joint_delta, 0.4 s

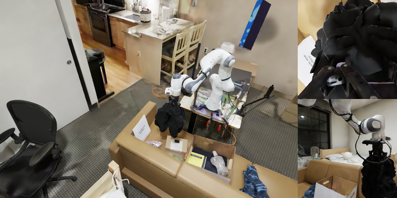R joints -22 6 -11 -116 4 120 -6, 479 -301 570, 1 3 -100, 47 88 4, 52. Camera 1578 46 1680, -65 -36 -66, -48 87 0

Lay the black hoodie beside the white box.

R536390524513458382602460
